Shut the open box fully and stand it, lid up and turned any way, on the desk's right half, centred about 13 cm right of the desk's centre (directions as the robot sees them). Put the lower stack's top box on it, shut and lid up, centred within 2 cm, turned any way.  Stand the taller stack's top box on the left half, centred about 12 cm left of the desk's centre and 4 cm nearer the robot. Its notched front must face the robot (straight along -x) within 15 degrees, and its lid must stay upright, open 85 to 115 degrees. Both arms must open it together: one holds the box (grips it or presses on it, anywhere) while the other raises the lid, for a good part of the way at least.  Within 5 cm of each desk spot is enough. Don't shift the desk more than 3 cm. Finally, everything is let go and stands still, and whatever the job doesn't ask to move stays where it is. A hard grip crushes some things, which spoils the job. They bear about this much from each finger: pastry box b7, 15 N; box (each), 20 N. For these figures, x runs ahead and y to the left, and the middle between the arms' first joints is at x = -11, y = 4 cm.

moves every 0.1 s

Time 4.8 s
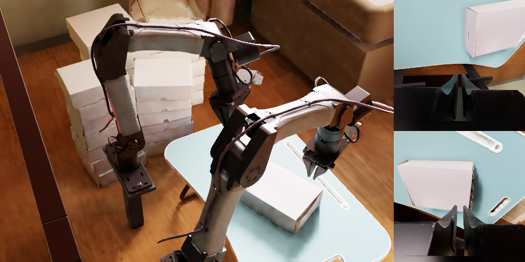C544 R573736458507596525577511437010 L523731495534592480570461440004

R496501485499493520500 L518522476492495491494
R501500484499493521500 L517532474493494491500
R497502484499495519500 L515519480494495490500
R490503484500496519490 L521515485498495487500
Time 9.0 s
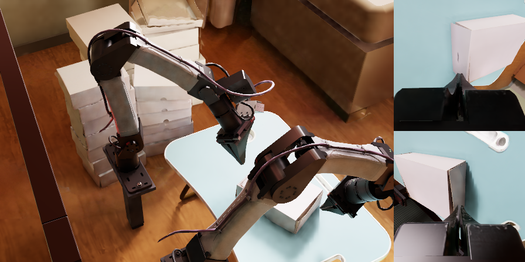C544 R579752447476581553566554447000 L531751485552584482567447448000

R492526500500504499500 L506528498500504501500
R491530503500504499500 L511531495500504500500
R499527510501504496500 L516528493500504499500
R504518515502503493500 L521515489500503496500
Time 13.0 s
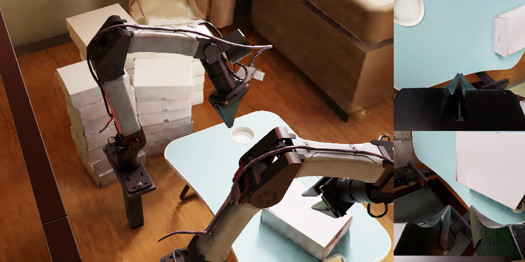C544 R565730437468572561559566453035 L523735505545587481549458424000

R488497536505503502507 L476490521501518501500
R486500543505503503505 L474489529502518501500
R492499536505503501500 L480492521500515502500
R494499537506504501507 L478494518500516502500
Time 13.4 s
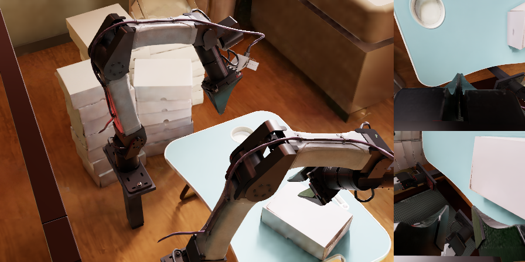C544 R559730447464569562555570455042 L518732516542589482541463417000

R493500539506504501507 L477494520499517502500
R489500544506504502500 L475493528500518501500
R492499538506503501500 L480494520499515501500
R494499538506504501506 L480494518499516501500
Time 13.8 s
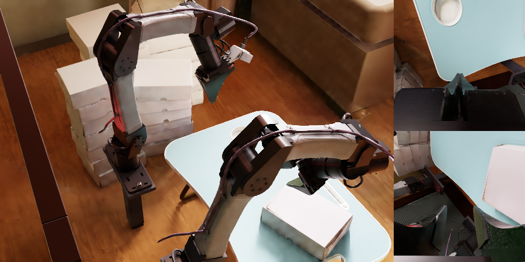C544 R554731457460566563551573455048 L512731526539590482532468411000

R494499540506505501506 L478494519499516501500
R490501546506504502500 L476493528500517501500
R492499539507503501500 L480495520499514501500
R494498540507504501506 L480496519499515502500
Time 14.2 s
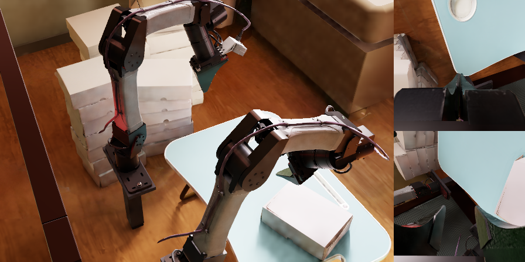C544 R548733467458564564547576455053 L507730536537591482522473406000

R494499541507504502506 L478496521499515502500
R491499547508504502500 L474495529500516502500
R492498540508502501500 L477497521499513502500
R492499540508503502507 L477498520500514503500
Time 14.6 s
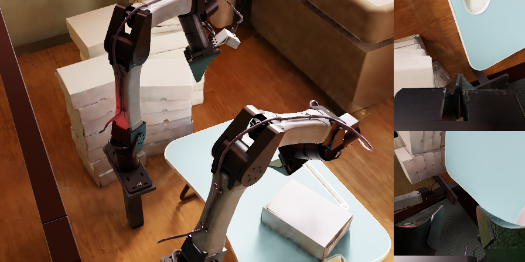C544 R543734477456561566543579456059 L502729547535592483513477404000

R493499542508504502507 L476498521500515504500
R489501548508503503500 L473497529501516504500
R492500541508502502500 L476499522500513504500
R493501542508503502506 L476500520499514504500
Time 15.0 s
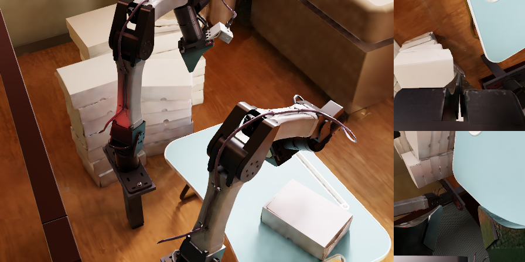C544 R538734487454558567540581457065 L497729557532594485502483401000

R494504544508503503506 L476499521499515503500
R489507549507503505500 L473499528500516503500
R491507542507501504500 L476500520499512503500
R492511542507502505507 L481502519499510503500
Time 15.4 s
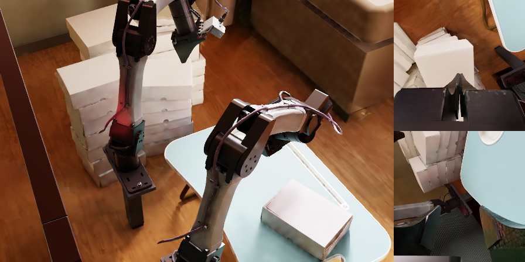C544 R533735497453554570536584459070 L491728568530595487492489401000

R492512544507503505507 L486502523500507503500
R488513550507502506500 L487502532501504502500
R490510542507501504500 L487504523499502502500
R491509542507501504506 L490506523499502502500
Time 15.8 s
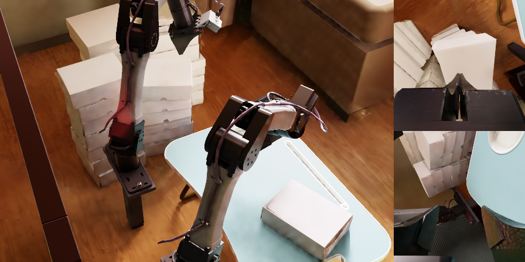C544 R528738507451551570530586459076 L489728579529595493490495401000

R493507545508502504506 L494506525500502502500
R489508551509502505500 L497507534502502501500
R491506544509501503500 L496508524
R492502547511501503506 L494518519496501503500
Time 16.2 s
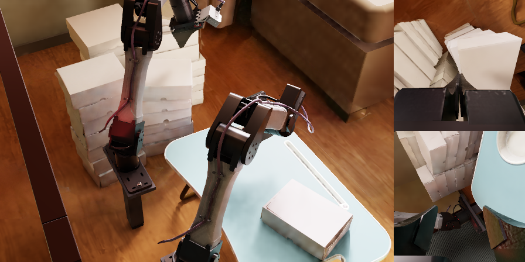C544 R522743516448548571524588458082 L490729590530596498490501401000

R494499550513502503506 L494527517494502503500
R490501557514502503500 L494534520493501504500
R491500546512501502500 L493529512493501504500
R486501543514501503500 L493518504494501503500
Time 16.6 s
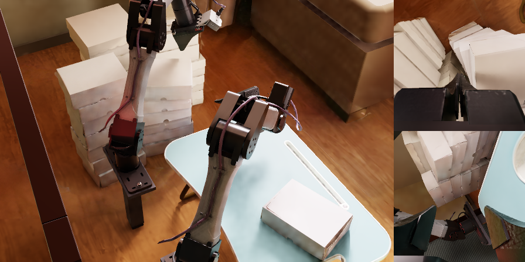C544 R517746526446542572519590461086 L490738597527596495490498401000

R484502542517502504500 L494506497496501502500
R481505543520502504500 L495501496497501501500
R482507535517501503500 L494502495496501501500
R483507527515502503500 L495502495496501501500
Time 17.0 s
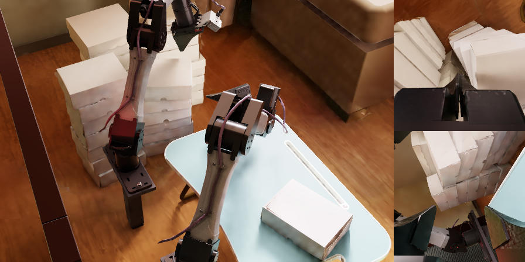C544 R511749535444533576513594469086 L490738598527596496489498401000

R486504523515502502500 L495502495496501501500
R487505521515503502500 L496504494496501501500
R488507519513503501500 L497505495496501501500
R490508516511503501500 L499504496497500500500
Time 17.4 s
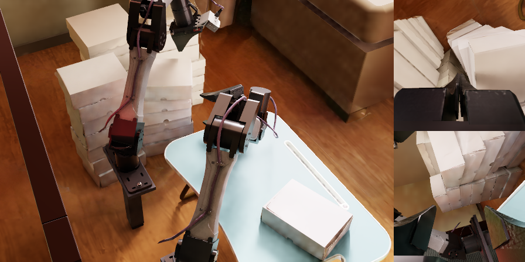C544 R506750539442525578509597476086 L488738597526596493488496401000

R494505515511503500500 L500502498
R495504514511504499500
R495505514510504499500
R494506513509504499500
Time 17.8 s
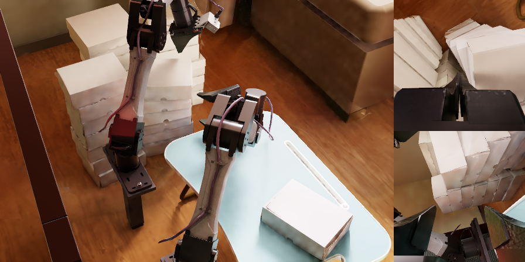C544 R504751541442521579507598479086 L488739596526596492488495401000

R494507513509504499500
R497506511508504499500
R500504510508504499500
R502502509508504498500
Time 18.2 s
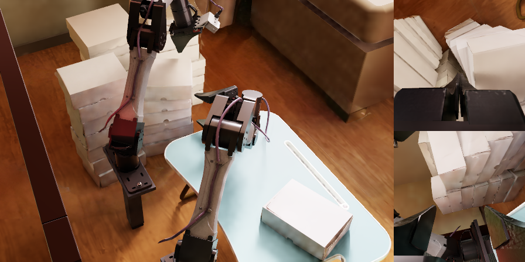C544 R502752542442520579506598480086 L488739596526596492488495401000

R502502509508504498500
R502503508507504498500
R502504508507503498500
R501502507506503498500
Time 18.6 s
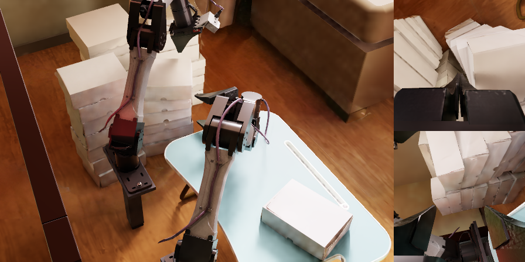C544 R502754542443519580506598481086 L488739596526596492488495401000

R501497506507502498500
R501491505507501498500
R501493503506500498500
R501495501504500498500
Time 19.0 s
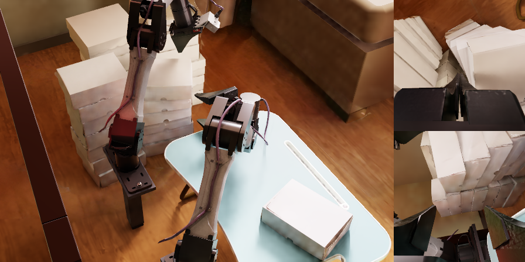C544 R502753543444516581507599485086 L488739596526596492488495401000

R500497501
hold
hold
hold
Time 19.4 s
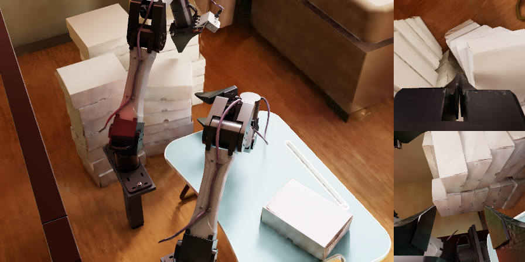C544 R502753544444515582507599486086 L488739596526596492488495401000

hold
L499515496495499502500
L499526493491499502500
L499534491488498503500
L499532490489498503500
L499523484490498503500
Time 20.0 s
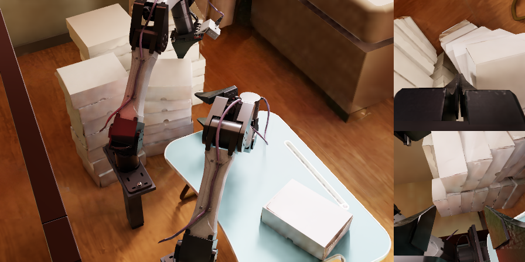C544 R502753544444515582507599487086 L488747595525596485490487401000

L500514480492499502500
L500511480492499502500
L502505482495500501500
L503499485
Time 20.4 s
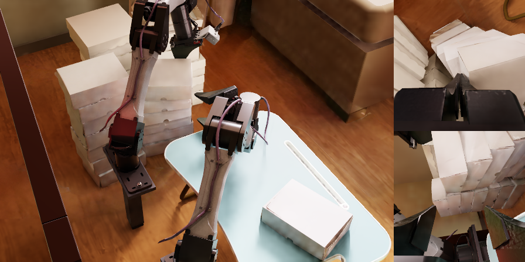C544 R502753544444515582508599487086 L487751591523595478491479403000

L502497484
L503491487
L505485489503501499500
L505483489504501499500
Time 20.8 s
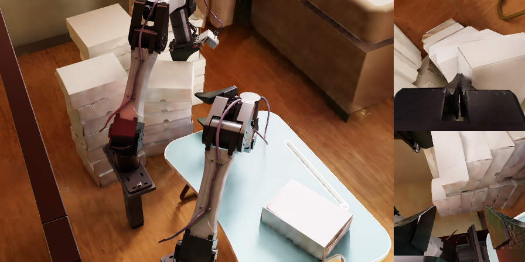C544 R502753544444515582508599487086 L487752588522594475492476403000

L506485490504501499500
L506488492503501499500
L506490494
L505491495
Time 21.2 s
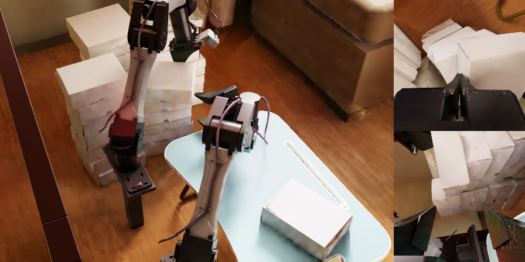C544 R502753544444515582508599487086 L487750587523594476492477403000

L505492495
L505492495
L505492495
L504492497
L503494499
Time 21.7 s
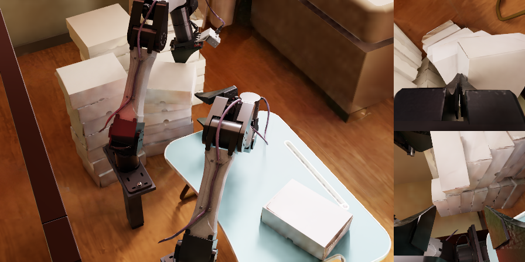C544 R502753544444516582508599486086 L488748586523595477491479403000

L501497500
hold
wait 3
R492499512500498500500 L500492507503500499507
R483500524500496500500 L500482514507500498500
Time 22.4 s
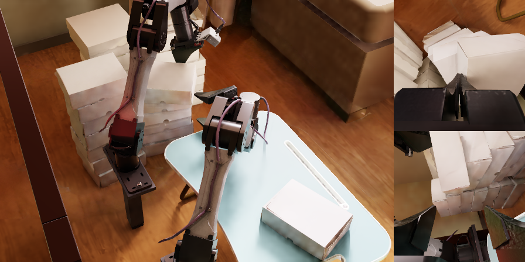C544 R501752545444515581508599487086 L488748586523595478491480402000

R480500529500496500500 L500478518508500497500
R482505524499497501500 L498465518512500496500
R488511516497500501500 L495456512512500496500
R494512514496501502500 L492449508513500496500
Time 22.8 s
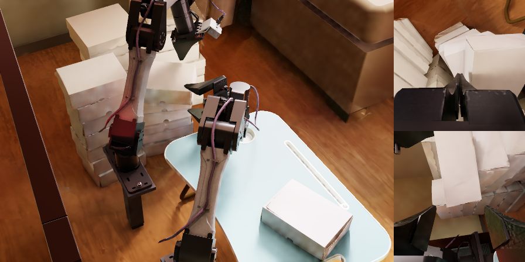C544 R494751552440514579509599489086 L490740590527596488491490401000

R498509511497502501500 L492456507511500496500
R493506514498502501500 L488459503510496497500
R489506517 L487464499508491498500
R491506515 L483468495505484499500
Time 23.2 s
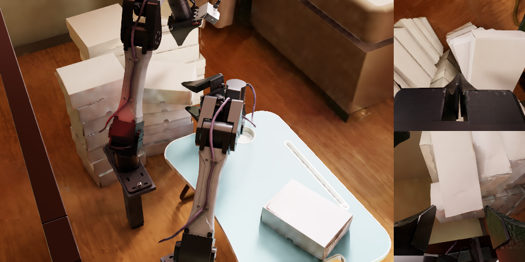C544 R492751556440515579510599489086 L488727591531595501494502400000

R495507510498501502500 L480471493502477500500
R501507505497501502495 L474478490499473501500
R505506504497502502495 L470484488497471503500
R505505504498502502494 L465487484496470504500
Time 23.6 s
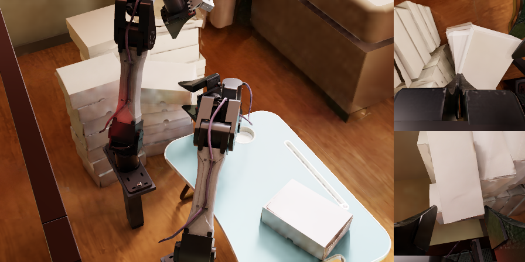C544 R490752557440516579510599488082 L483719588532594508518503402000

R505505504498502502494 L462486483496469504500
R504504503499501501494 L458486481497469504500
R503503502499501501494 L455487480497469505500
R502501501500501501494 L453490479497469505500
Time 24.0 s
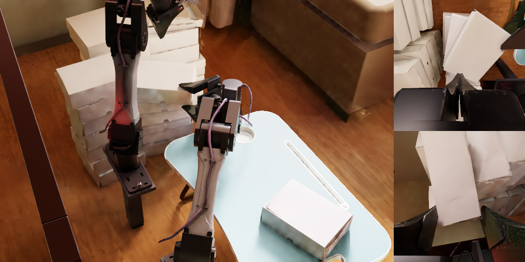C544 R490754557441516579508599486074 L473714582529595514545500411000

R501500500500500500494 L453491479497469505500
R501499500501500500494 L452493478497469505500
R500499500501500500494 L452494479497470505500
R500493500501500500494 L452496478497470506500
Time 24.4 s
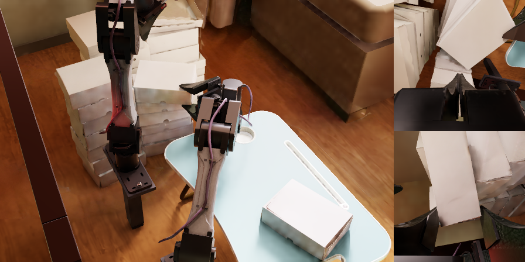C544 R490753558441516579508599486066 L460712575524595520569498428000

R499489499501500499494 L452497478497470506500
R503479499501500499494 L453499478496470505500
R506469498501500499495 L453499480497471505500
R513461497501500499495 L454501480497471505500
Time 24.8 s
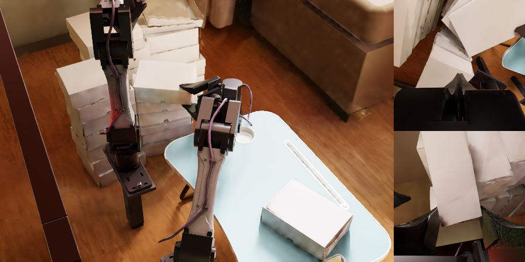C544 R490753558441516579507599485064 L447711568517596523587497451000

R520453496501500499507 L454502479497471505500
R520455497 L453502479498471505500
R514457497504499498500 L452502480498471504500
R504460497506497498500 L451503481499471505500
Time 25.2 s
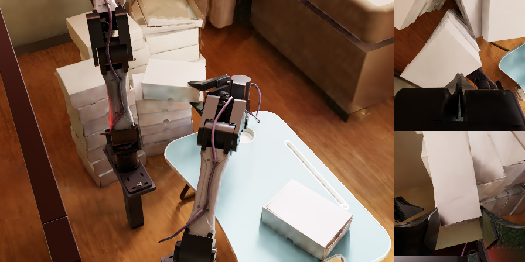C544 R497751558444520580506598480064 L434711561510596524598496478000

R497462497507496498500 L450504481499472505500
R496463496507496498500 L464503487499480505500
R496463496507496498500 L462502489500481505500
R496465497507496498500 L459503488500479505500
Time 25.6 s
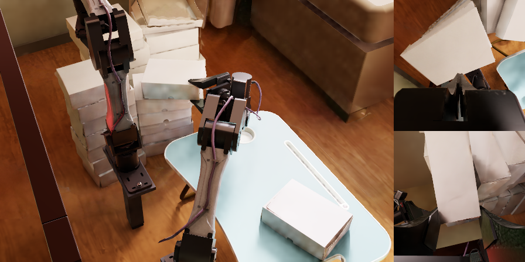C544 R497747557443519580506598482062 L425712555505597524600495501000

R497472497506497498507 L463503490500482505500
R498486498504498499500 L460504488500481504500
L458504487500481502500
R500506500499500500507 L463503489500484502500
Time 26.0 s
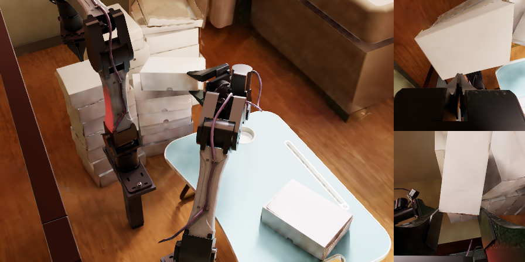C544 R496740557441515579508599487060 L414713550500597524598495521000

R500506500 L462506488500485497500
R500506501 L464508491501488494500
R500506501 L464509491501488491500
R501506501 L466508494501491491500
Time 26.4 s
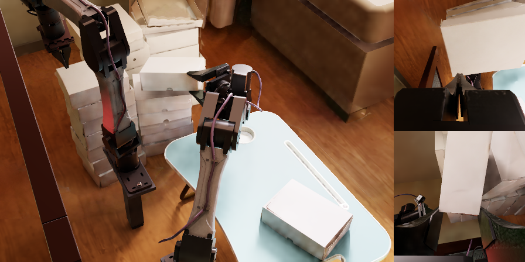C544 R496740557441515579508599487060 L404715545502597525592489537000

R501506501 L473505497502495493500
R501506501 L480503497501497494500
R501506501 L484503496500498494500
R501506501 L486502496500498494500
